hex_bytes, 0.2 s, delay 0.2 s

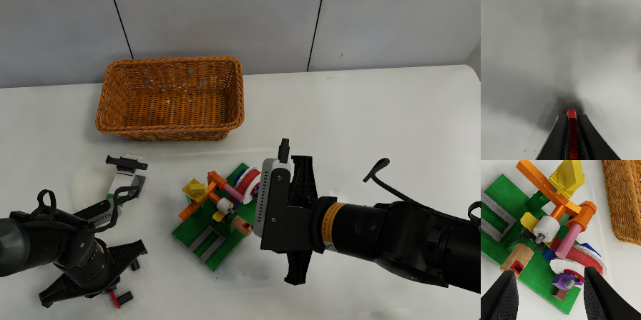R 32 506 221, -60 67 44, 6 -50 86, 39. L -226 667 158, -2 100 -3, 85 3 52, 4. Camera 684, 0 85 52, 100 0 0

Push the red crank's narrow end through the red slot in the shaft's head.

8197838017D588663A9A07F880C782800800800FFF
